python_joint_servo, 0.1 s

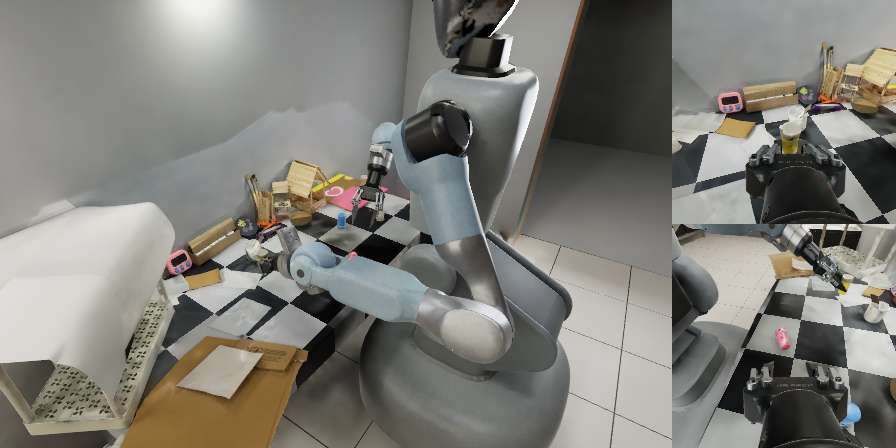R joints -46 45 -1 114 1 -22 -74, 287 -31 79, -14 69 -71, 98 22 2, 57. L joints 92 -71 -48 -121 -14 27 23, 408 284 67, 83 -24 -50, -28 -96 0, 27. Camera -272 865 731, 50 -68 -53, -81 -59 0
right.servo_j([-0.795, 0.777, -0.021, 1.997, 0.020, -0.384, -1.284])
right.gripper.move(0.057)
left.servo_j([1.607, -1.238, -0.845, -2.109, -0.251, 0.478, 0.410])
left.gripper.move(0.027)

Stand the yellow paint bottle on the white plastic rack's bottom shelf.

right.servo_j([-0.581, 0.867, -0.237, 1.879, 0.001, -0.325, -1.362])
right.gripper.move(0.056)
left.servo_j([1.629, -1.278, -0.971, -2.087, -0.304, 0.481, 0.384])
left.gripper.move(0.014)
